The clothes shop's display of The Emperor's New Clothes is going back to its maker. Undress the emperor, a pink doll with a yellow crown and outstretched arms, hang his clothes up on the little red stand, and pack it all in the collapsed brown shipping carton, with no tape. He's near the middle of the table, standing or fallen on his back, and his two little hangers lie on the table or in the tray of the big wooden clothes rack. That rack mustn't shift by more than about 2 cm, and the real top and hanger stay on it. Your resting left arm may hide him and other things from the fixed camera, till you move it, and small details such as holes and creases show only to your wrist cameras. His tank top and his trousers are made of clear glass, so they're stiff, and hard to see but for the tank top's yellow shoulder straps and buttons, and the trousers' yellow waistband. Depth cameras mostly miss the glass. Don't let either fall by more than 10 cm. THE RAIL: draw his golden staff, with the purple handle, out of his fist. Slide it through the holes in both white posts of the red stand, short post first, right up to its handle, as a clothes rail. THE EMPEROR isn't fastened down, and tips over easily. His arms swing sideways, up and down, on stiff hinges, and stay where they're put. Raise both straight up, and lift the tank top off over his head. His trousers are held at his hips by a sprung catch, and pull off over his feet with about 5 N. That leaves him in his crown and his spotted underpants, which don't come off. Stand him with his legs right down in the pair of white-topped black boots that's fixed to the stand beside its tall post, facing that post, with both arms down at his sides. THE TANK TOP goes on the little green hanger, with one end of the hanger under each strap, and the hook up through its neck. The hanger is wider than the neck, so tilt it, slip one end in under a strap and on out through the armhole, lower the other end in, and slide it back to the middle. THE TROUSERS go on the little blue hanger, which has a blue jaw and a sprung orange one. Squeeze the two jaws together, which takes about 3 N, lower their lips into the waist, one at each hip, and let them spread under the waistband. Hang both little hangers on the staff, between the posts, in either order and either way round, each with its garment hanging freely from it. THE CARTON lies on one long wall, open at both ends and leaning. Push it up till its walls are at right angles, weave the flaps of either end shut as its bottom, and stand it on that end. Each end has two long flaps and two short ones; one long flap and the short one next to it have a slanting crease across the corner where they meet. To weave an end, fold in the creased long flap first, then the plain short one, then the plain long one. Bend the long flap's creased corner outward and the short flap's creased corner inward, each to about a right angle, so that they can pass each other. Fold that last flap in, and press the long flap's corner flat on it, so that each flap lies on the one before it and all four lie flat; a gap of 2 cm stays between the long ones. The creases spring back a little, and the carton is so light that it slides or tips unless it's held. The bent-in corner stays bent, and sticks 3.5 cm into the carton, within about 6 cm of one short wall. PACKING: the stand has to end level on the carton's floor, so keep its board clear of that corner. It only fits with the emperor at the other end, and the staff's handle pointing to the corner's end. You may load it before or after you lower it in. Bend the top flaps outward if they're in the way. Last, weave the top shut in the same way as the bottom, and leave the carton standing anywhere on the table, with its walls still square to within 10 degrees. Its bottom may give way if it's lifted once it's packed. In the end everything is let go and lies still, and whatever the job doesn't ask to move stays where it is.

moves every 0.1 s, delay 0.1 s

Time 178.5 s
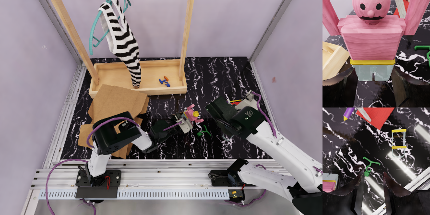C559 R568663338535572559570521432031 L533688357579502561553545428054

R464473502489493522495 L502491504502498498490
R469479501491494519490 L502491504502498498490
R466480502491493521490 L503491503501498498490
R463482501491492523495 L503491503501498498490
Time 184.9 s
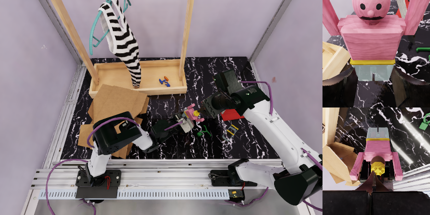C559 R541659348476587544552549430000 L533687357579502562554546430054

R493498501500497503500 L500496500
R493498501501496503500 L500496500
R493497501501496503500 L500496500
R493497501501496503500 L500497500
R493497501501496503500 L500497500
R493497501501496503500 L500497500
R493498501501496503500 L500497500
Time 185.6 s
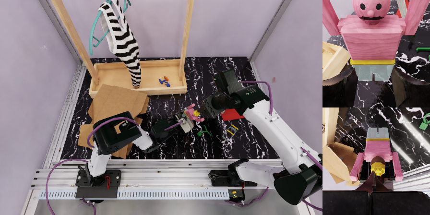C559 R541659349476587543551549430000 L533687357579502562554546430054

R494498501501497503500 L500497500
R495498501 L500497500
R497499501 L500497500
R497500501 L500498500
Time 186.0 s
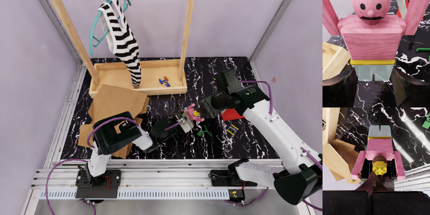C559 R540658349474586543552550431000 L533686357579501562555546430054

R498500501 L500498500
R498500501
R498500501
R498500501
R498500500
R498500500
R498500500
R498500501
R498500501
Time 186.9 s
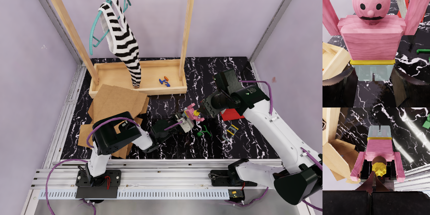C559 R540658349473586543552551431000 L533686357579500562555546430054

R498500500
R495498505
R492496510501500501500
R487492517502500502500
R484485522505500503500
R482481526506500504500
R480481527506500504500
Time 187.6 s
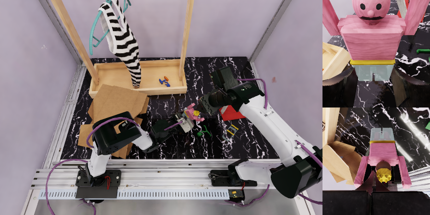C559 R538659352474587542552549431000 L533686357579501562555545430054

R479490526503501502500
R479496527501501500500
R480503525498501498500
R483507524496502496500
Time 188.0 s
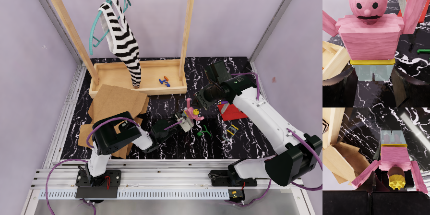C559 R533660358474588540554548431000 L533686358578501563556544430054

R487512519494503494500 L501500498
R491516514492503492500
R495519508491503492500
R498522503490503491500
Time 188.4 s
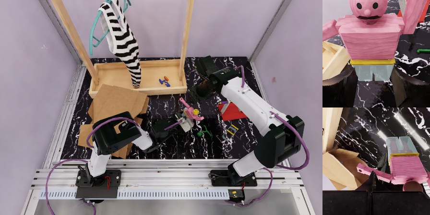C559 R529665364478591534556540428000 L533686358578501563556544430054

R502524497491503492500
R504524494492502493500
R506522490494502494500
R508523486495502495500
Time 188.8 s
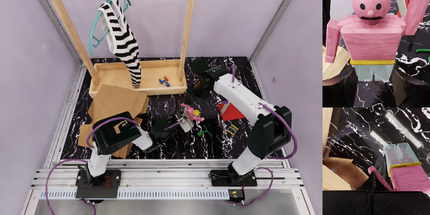C559 R529672365483595527558532425000 L533686357579501562555545429054

R510524483495502495500
R510518484497501497500
R512513482497501497500 L498497503
R513509480497500496500 L496496507501497498490
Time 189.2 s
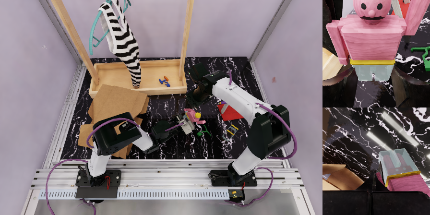C559 R530679363485596525557529423000 L535687355581503559551546427054

R513509479496500496500 L496494507501496497490
R514511477494500495500 L495494508501496497490
R514512477493500494500 L495494508501495497490
R513511478493500494500 L494493510501495496490
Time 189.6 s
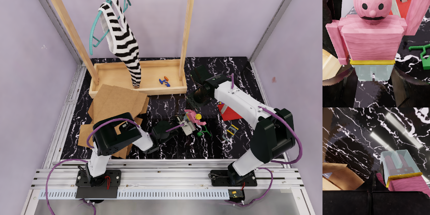C559 R530679363483594528557533424000 L535688354582504558550547427054

R510505483493500495500 L494492510501495496490
R506500488494500495500 L494492511501495496490
R500492496496500497500 L494492511501495495490
R495483504498500498500 L494492510501495495490
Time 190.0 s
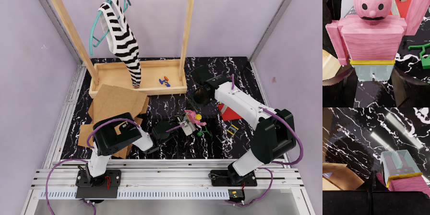C559 R531679363483594529556534425000 L535688354582504558549547427054

R493473507500501499500 L493494510500495496490
R493465508502501501500 L494499509499495498490
R503454494503501501500 L495504506498497500490
R513447480502501501500 L496505504498497501490
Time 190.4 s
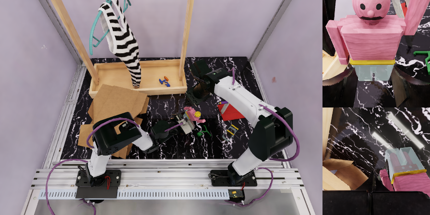C559 R529672366482594530556535425000 L534685356580499560553547429054

R524446463502501501500 L497505504498498501490
R530442453504501502500 L497506504498498501490
R531453452505500503500 L497505503498498501490
R527471455503500502500 L497505503498498501490
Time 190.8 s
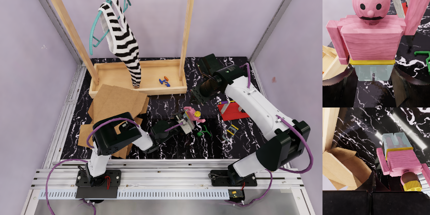C559 R533660360481592533555538426000 L534685356580499560554547430054

R522491461 L497505503498498501490
R515503469496499499500 L497506503498498501490
R512506476497499499500 L497505503
R510505479 L497505503
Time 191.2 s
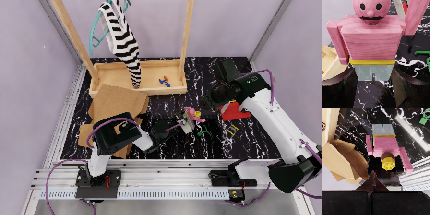C559 R540652350478590539553544428000 L534685356580499560554547430054

R509503481 L498505502
R508501484500499501500 L498505502
R507502485 L498505502
R505502488 L498505502
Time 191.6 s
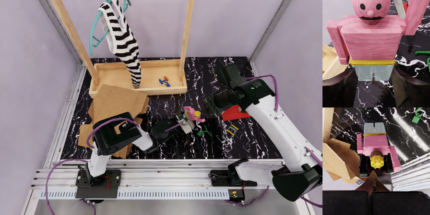C559 R542654345478590538554544428000 L534685356579499561554547430054

R504501489501499501500 L498505502
R504501489 L498505502
R504501490 L498505502
R502498494 L499505501
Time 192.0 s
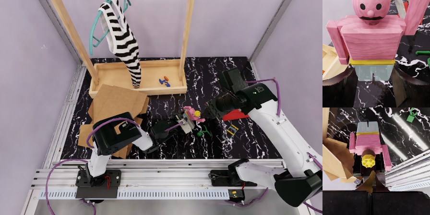C559 R544655342478590538554543428000 L534685357579499561555547430054

R501497497 L499505501
R500498498 L500505500
R500499498 L500505499
R500499498 L500505499
R500499498 L500505499
R500498498 L500505499
R500498498 L500505499
R500498499 L500505499
R500498499 L500504499
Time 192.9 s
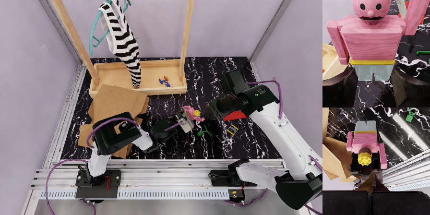C559 R544655341478590538554544428000 L533685357579499562555546430054

R500498499 L500503499
R500498499 L500503499
R500498499 L501502499
R500498499
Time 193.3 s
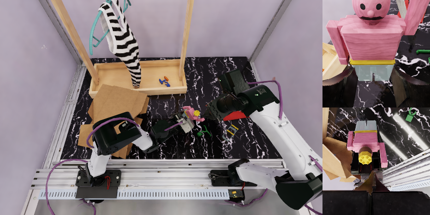C559 R544655341478590538554544428000 L533685357579500562555546430054

hold
hold
hold
hold
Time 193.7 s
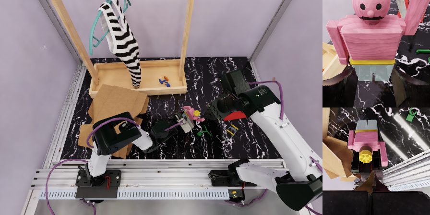C559 R544654341477589539554545429000 L533685357579500562555546430054

hold
R499504501
R499508502
R499508502
R498508503501499500500
R498507505
R497508505
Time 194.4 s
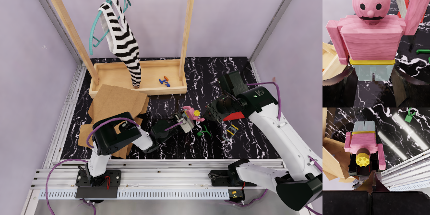C559 R544657341478590538554544428000 L533685357579500562555546430054

R497507505
R497506505502499500500
R497506505
R498505503
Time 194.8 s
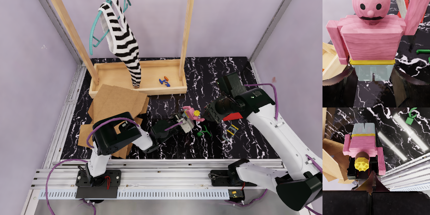C559 R544659342477590538555544429000 L533685357579500562555546430054

R498503503
R499501502
R499500502
hold
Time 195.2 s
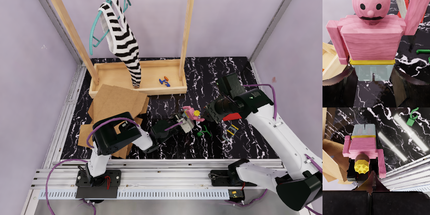C559 R544660342477589539555545429000 L533685357579500562555546430054

hold
R502504496499499499500
R505507492498499498500
R509511486496499497500
R513513482495500497500
R515517481496500497500
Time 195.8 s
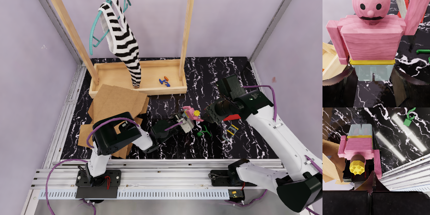C559 R545662341478590538556544430000 L533685357579500562555546430054

R515521480497500498500
R513526483500500500500
R510527488504499503500
R506527496509499507500 L500498501
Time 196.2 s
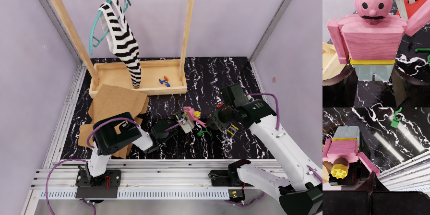C559 R549667336479591537556542429000 L533686357579501562554546430054

R502525502513498509500 L500498501
R497522509517498511500 L500498501
R492519515519497513500 L500498501
R488515522521497514500 L500497501
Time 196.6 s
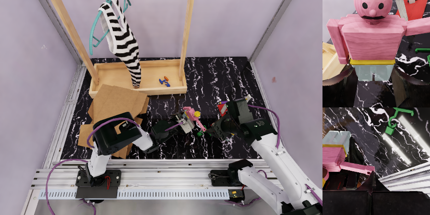C559 R551678334472584547551554434000 L533686357579501562554546430054

R485511526523496515500 L500497501
R482504531524496515500 L500497501
R481498534524496515500 L500497501
R480489534522497513500 L500497501
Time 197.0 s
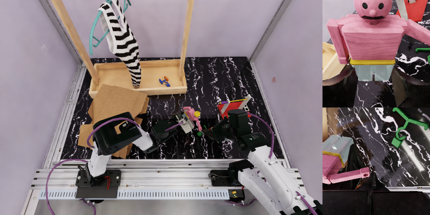C559 R549687338462571559545570444000 L533686357578501562555546430054

R479482535520498512500 L500497500
R480476532517499510500 L501497500
R481474529513500508500 L501497500
R482474525511500507500 L501498500
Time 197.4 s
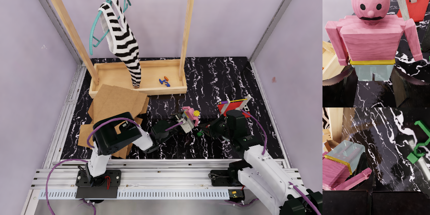C559 R545687345456561566541579455000 L533686357578501563555546431054

R483474524509500506500
R485473523509501506500
R487472523508501506500
R489472520508502505500
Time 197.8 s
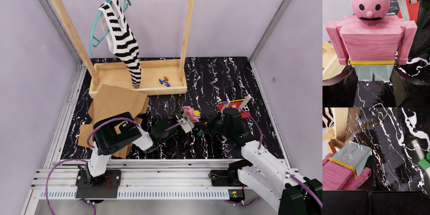C559 R542687348453558567540581457000 L533686357578501563556546431054

R491473517508501505500
R495477510507501504500 L502499497
R500481503505501504500 L502500496
R507488492503501503500 L502500497
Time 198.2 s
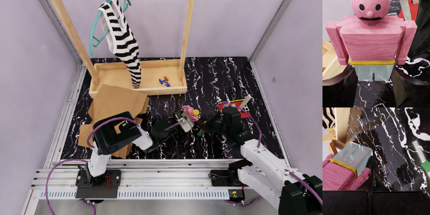C559 R542686349454558567540581458000 L533685358577500563556546431054

R513497481500501501500 L501502497
R518491470495502497516 L501503497
R520487460490503492516 L501503497
R517475461487505488535 L500503498
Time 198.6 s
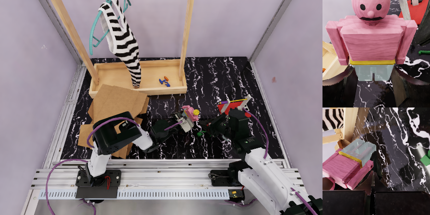C559 R545681346455553572537584461002 L533685358578499563556546431054

R515464467487507485523 L500503498
R512466475485508483537 L500503498
R511477481483511482522 L500503498
R510484491483514481535 L500503498
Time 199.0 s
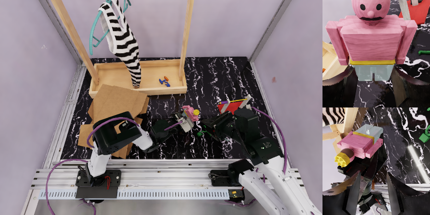C559 R547667337460559570544579458044 L533685358578499563556546431054

R507485499484516480521 L500503498
R503486511487517480523 L500503498
R500487518490517482510 L500503499
R501492519493516484507 L499503499
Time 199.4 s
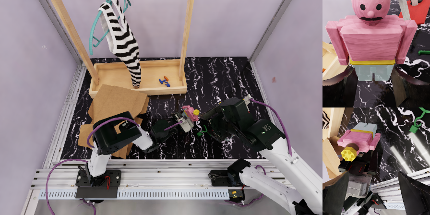C559 R545661336479577561555561442084 L533685358578499563556546431054

R502494516496514488500 L499503499
R502494514498511491500 L499503499
R502493512500509493500 L499503499
R500494512500508494500 L499503499
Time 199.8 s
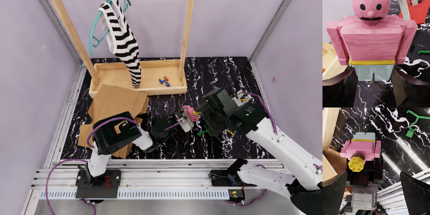C559 R543661341493582556556550434087 L533685358578499563556546431054

R499495510500506495500 L499503499
R500495508500506496500 L499502499
R499495508500505496500 L499502499
R499495508500505496500 L499502499
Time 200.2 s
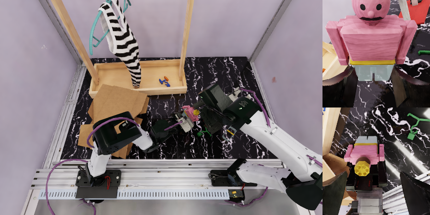C559 R542661343498583555555547431087 L533685358578499563556546431054

R499495508500504496500
R500495506501504496500
R502495503501504497500
R502494502501504498500
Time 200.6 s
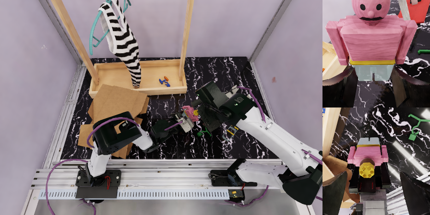C559 R541661345500584554555545430087 L533686358578500563556546431054

R503494502501503498500
R503494502501503498500
R503495502501503498500
R503495502501503498500
R503495502501503498500
R502495502501503498500
R502495502501503498500
R503495502501503498500
R503495502501503498500
R502495502501503498500
R502495502501503498500
R503495502501503498500
R502495502501503498500
R502495502501503498500
R502495502501503498500
R503495502501503498500
R502495503501503498500
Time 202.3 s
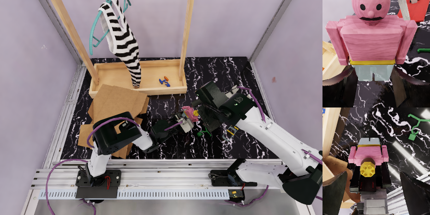C559 R541661345500584554555545430087 L533686358578501563555546430054

R502496502501503498500
R502497501501502498500
R502497501
R502497501
